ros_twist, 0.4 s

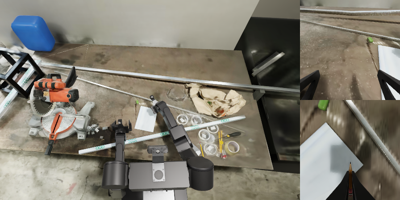R 571 -16 72, 37 23 -90, 55 -84 1, 5. L 447 239 106, 93 2 -37, 2 -100 0, 99. Camera -134 36 1385, 52 -1 -86, -3 -100 -1

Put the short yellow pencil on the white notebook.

right_twist: {linear: {x: 0.026, y: 0.167, z: -0.070}, angular: {x: -0.02, y: 0.03, z: -0.05}}
right_gripper: {position: 0.000}
left_twist: {linear: {x: 0.000, y: 0.000, z: 0.000}, angular: {x: 0.00, y: 0.00, z: 0.00}}
left_gripper: {position: 0.099}
